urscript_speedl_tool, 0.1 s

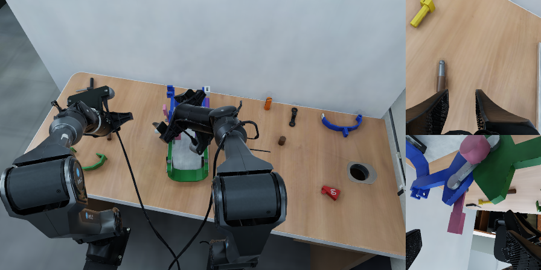R -87 644 517, -62 55 56, -57 18 -80, 90. L -257 715 528, 7 84 54, 96 -20 20, 30. Camera 807, 1 82 57, 100 -1 0

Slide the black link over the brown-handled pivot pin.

speedl(in_tool([0.000, 0.000, 0.000, 0.00, 0.00, 0.00]), a=5) # right
rq_move(2) # right
speedl(in_tool([0.005, -0.037, 0.044, 0.29, -0.49, 0.07]), a=5) # left
rq_move(171) # left
